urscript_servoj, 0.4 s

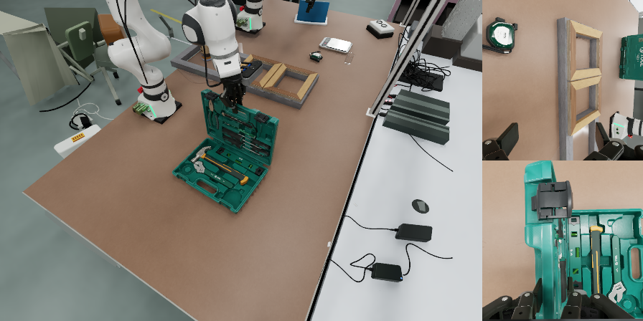R joints -38 -15 29 -134 11 131 -11, 516 -563 292, 19 -3 -98, -4 -100 2, 32. L joints 8 -12 10 -146 -50 106 46, 387 474 262, 3 -80 -60, 2 -60 80, 90. Camera 876 -1126 869, -31 51 -80, 86 51 -1
servoj([-0.6629, -0.2584, 0.5099, -2.3310, 0.1988, 2.2809, -0.1906]) # right
rq_move(165) # right
servoj([0.1405, -0.2087, 0.1740, -2.5401, -0.8794, 1.8446, 0.8078]) # left
rq_move(0) # left

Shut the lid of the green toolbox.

servoj([-0.7448, -0.0227, 0.2099, -2.1543, 0.5386, 2.0693, -0.6970]) # right
rq_move(166) # right
